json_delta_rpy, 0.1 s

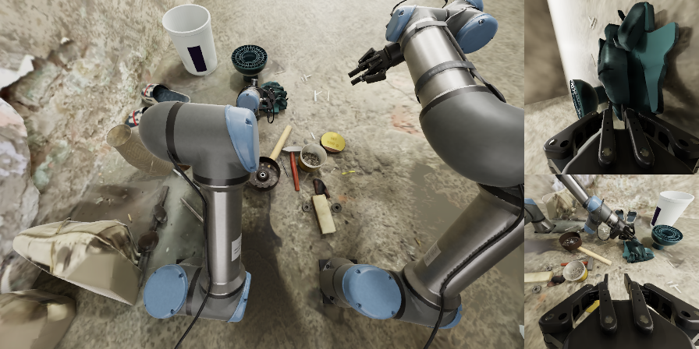R 682 -318 265, -5 75 -66, 100 7 0, 33. L 802 54 80, 79 -5 -61, -60 12 -79, 18. Camera 77 14 769, 40 0 -92, 0 -100 0

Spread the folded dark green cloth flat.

{"left": {"position": {"x": -0.3, "y": -0.4, "z": -0.1}, "rotation": {"roll": 0.2, "pitch": 0.3, "yaw": 0.4}, "grip": 0.00}}
